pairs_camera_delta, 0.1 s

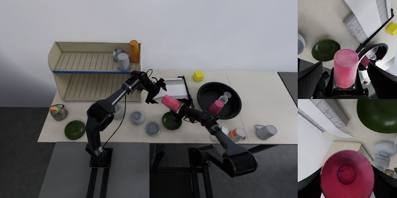R 166 44 936, -50 -29 81, -54 84 -3, 74. L 69 -20 914, 51 38 77, 56 -83 3, 86. Camera 1017, 2 -52 -86

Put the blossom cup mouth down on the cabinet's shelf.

R: grip=-41 | L: position x=+3 y=+2 z=+0 rotation rx=-0.8 ry=+0.7 rz=-0.3 grip=-1
